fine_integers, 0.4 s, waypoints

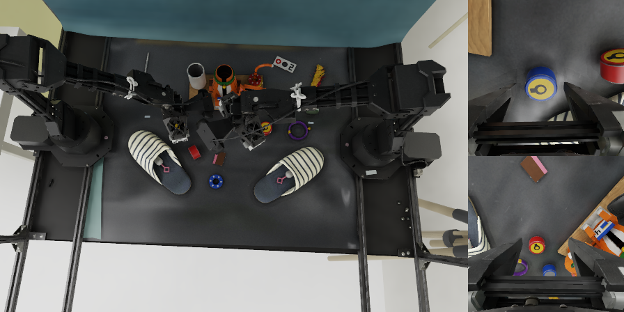R 3 -36 147, 6 7 -100, 80 59 9, 61. L 44 158 26, -1 0 -100, -97 -26 1, 62. Camera -269 -23 943, 23 0 -97, 4 -100 1
330,-3634,14715,14060,27772,1439,6135,4402,15760,2597,24890,-19053,-143,6203

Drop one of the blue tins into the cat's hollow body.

-5131,-1525,13460,11659,27958,548,6262,4392,15803,2543,24868,-19072,-154,2866
